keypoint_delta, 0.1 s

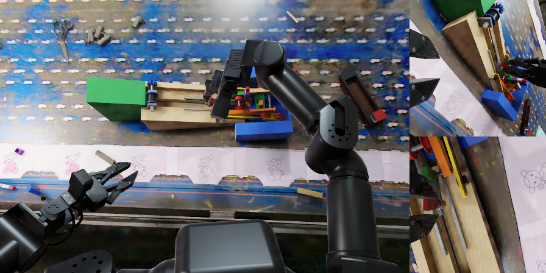R -42 986 378, -30 95 3, -91 -30 27, 23. L -286 899 121, 55 64 53, 69 0 -72, 29. Camera 1102, -7 97 24, 100 7 0

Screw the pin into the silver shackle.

R501502500489496504514505497 L500500500503500497497500503
